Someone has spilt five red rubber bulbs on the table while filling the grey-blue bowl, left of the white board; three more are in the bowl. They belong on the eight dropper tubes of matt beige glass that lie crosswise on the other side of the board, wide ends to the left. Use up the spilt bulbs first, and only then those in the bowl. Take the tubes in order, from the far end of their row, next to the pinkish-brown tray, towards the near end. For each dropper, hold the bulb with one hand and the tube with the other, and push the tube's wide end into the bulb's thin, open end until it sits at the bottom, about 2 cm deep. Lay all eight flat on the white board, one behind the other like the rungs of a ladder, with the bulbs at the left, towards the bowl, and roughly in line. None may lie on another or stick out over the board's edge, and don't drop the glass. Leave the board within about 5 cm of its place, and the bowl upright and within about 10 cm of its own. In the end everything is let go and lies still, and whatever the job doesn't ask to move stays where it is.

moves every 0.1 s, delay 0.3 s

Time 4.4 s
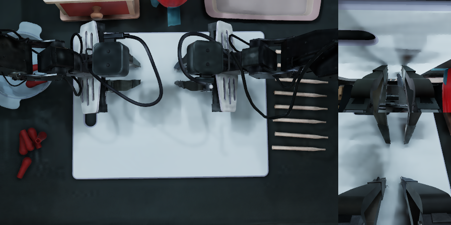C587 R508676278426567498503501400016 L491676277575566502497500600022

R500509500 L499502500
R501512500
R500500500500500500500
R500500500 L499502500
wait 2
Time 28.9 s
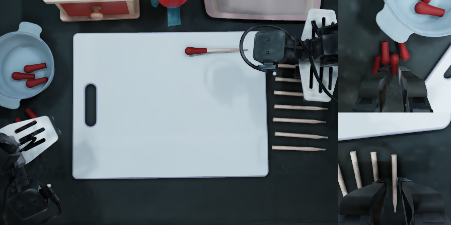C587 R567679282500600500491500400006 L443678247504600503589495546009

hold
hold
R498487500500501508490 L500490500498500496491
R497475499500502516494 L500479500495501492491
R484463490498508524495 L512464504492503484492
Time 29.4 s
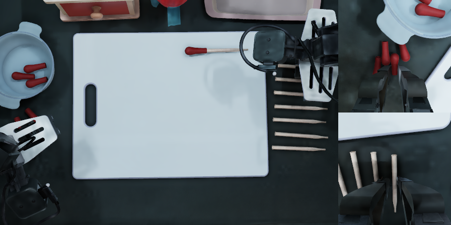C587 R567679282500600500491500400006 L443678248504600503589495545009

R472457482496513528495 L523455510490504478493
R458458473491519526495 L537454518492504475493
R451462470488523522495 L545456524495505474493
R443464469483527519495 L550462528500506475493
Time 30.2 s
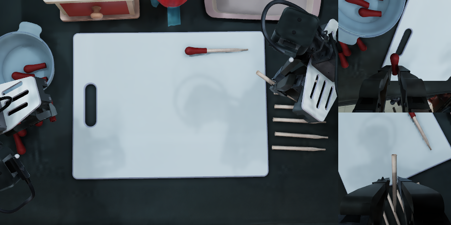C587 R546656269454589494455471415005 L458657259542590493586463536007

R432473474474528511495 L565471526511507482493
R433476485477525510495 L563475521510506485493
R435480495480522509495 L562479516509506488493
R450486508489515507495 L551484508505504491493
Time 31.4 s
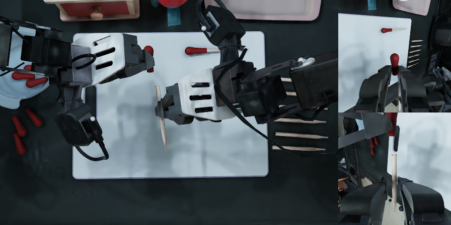C587 R501643258431572491429430490005 L497644276569573501572431506007

R499495501 L503496499
R499496502 L502498499
R499496501
R499496501
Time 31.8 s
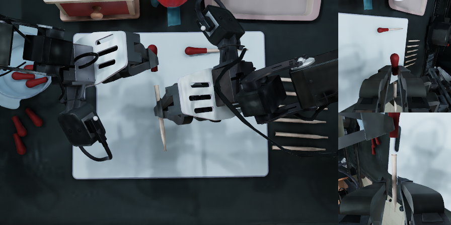C587 R501642258430571491429430490005 L498642276570571501571430507007

R500498500
R500498500
hold
hold
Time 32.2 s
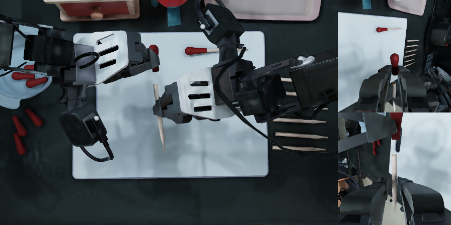C587 R501642259430571491430430490005 L499642276571571501571430508007

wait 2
R501501503500500499495 L499501500
R503503504500501498495 L498502500
R502502508 L498502501
R501502509500502498495 L498501500
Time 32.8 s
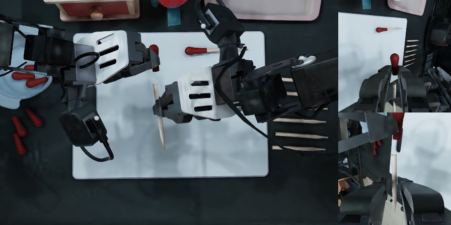C587 R501641259430571491430429490005 L499641276571571501570429508007

R500502511500503499495 L498501500
R499501510500503499495 L497502500
R499501511500504500495 L498501500
R499501513499504499495 L498501500
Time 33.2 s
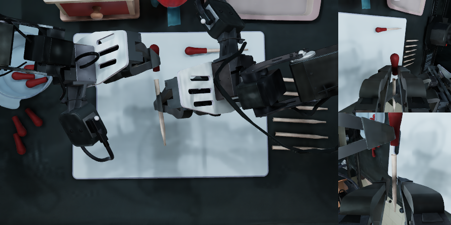C587 R501642261431572492429430490005 L499641276571570501570429508007

R499502516499504499495 L499501497500501501494
R500503520500505498495 L499501493500502501493
R500503523500506498495 L499499486500504500494
R500503524500506498495 L500498482500505499494
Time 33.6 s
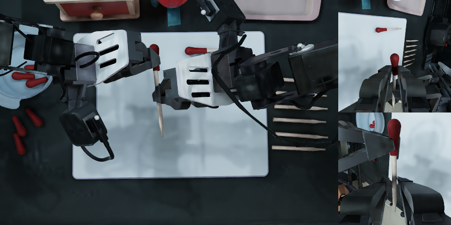C587 R500642264431572494428431492005 L499641276571571501570429508007

R501503522500506498495 L500498478500506499494
R501503525500507499495 L499499474500506499494
R500503525501507499495 L499499475500506499494
R500504526501507499495 L499499477499505500494
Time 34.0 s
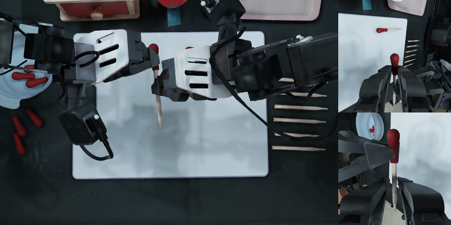C587 R500642267431572496428431494005 L499642276571571501571430507007

R501504520501505498495 L499499481499504500494
R502504513500503498495 L499499484499503500494
R500503506500501500495 L499500491500502500494
R499501500500500501495 L498501498500500501494
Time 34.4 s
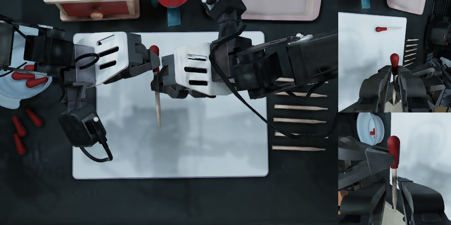C587 R500642268431572497428431495005 L499641275571571501570429507007

L498501499
R500502501 L498502498
R501503501 L499501498
R501503501 L499502498
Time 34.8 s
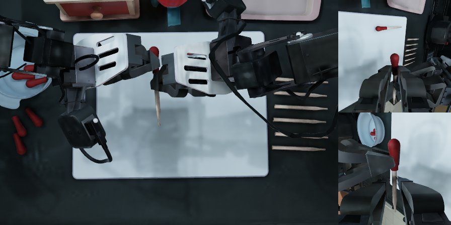C587 R500642268431572497428430495005 L499641275571571501571429506007

R501502501 L499502498
R501503501 L499502498
R501502501 L499502498
R501503501 L500501498
R501503500 L499501498
R501503501 L499501498
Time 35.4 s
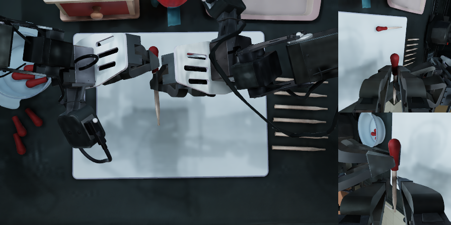C587 R499642268430572497429430495005 L499641275570571501571430506007

hold
R501502501
hold
R501502501
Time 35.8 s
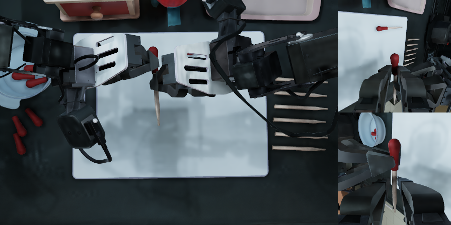C587 R499642268430571497429430495005 L499642275570571501571430507007

R501502501
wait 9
R500500499 L500500499500500500518
R500501499 L500500499500500500518
R510509500505495496495 L495495500500501499513
R518517501510489493495 L491487502500501497500
R527521505520477488495 L479481503498498497500
R532521508528467485495 L472477505496495497500
R533519510529460483495 L460483503493492500500
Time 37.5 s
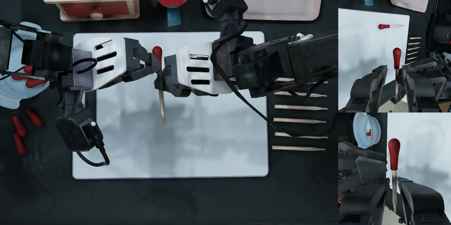C587 R502645269433575498426434490005 L497642273570572499572430506024

R531518511527458482495 L452491503491490503500
R529518513523457481495 L449499501489489506500
R529520513520455480495 L448504500489488509500
R526525512514457479495 L449509499489487511500
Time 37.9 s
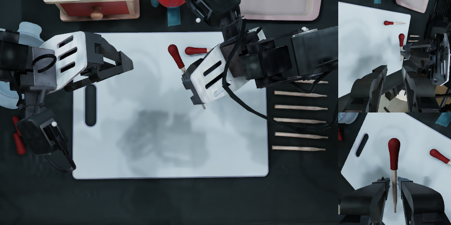C587 R514654274450586501431461439005 L486636272571571499570430515024

R522528511510459478495 L449511498489487511500
R513526507505468482495 L449515498490488512500
R505523503502475486495 L450517498491488513500
R498518499500485491495 L451521497493489514500
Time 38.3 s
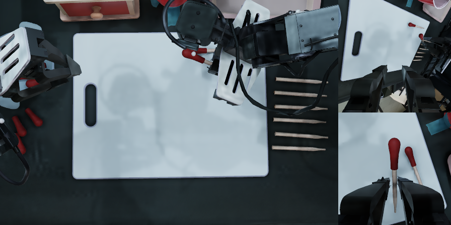C587 R525663281473596502473495404005 L467637269564577497573441535024

R496515497499493494495 L452522496494490515500
R494511496499497497495 L455527495497492517500
R493508496499498498495 L458531494500494519500
R493506496 L476533494504495521500
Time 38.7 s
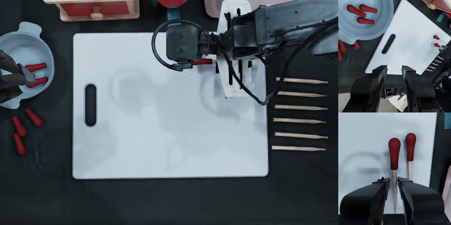C587 R529672283490600501501501400005 L449643266552585495574458552024

R493504496 L492533495507496522500
R493502497499500500495 L506526498508496518500
R493502497 L514518498506497513500
R493501496 L513508500503498506500
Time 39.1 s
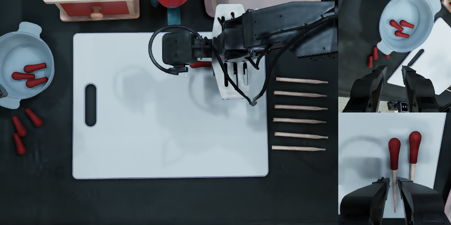C587 R530675283495600501502501400005 L436653262531595497579476557024

R493500496 L509502502
R493499497 L507499503
R493499496 L506498503
R493498496 L506498504
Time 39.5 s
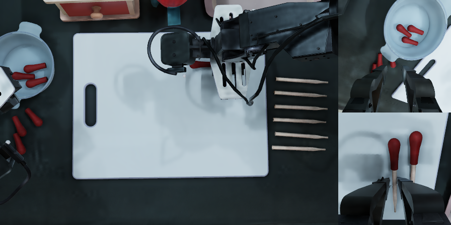C587 R530676283496600500502500400005 L438660261516599503580485557024

R493499497 L506498504
R494498497 L505498504
R496499497 L503499503
R498499497
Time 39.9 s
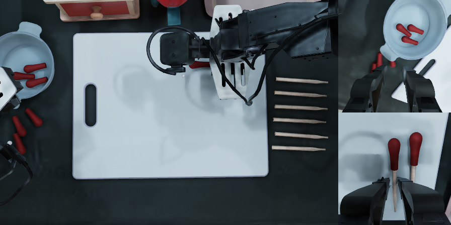C587 R529676283496600500502500400005 L439660261516599503580485558024

R499499498
hold
R499499498
hold
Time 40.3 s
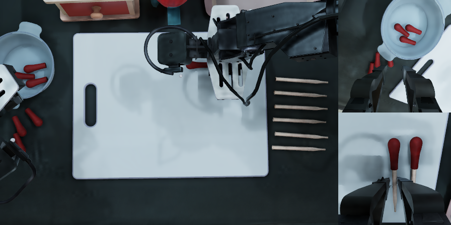C587 R528676283495600500502500400005 L439659261516599503580485559024

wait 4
R500500501501500500514
R500500501501500500510
R502485500500500504506
R503471500500500509500
R528460498498502511500
R552459496497504512500
